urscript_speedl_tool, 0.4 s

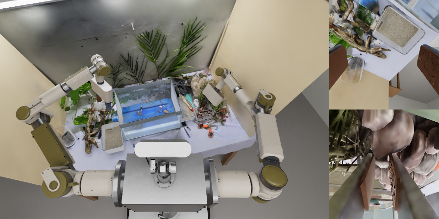R 246 1201 750, -44 86 -25, 50 0 -86, 16. L -365 928 605, -15 98 -16, 71 -1 -70, 80. Camera 1255, -2 85 52, 100 2 0

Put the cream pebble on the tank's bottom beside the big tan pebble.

speedl(in_tool([-0.120, -0.012, -0.157, 0.03, 0.16, 0.09]), a=5) # right
rq_move(215) # right
speedl(in_tool([0.000, 0.000, 0.000, 0.00, 0.00, 0.00]), a=5) # left
rq_move(13) # left
